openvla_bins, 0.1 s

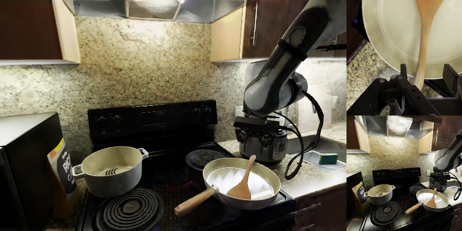R 321 140 681, 13 91 40, -86 -10 50, 54. Camera 534, -3 -97 -26

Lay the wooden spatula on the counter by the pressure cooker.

127 130 129 129 130 129 160
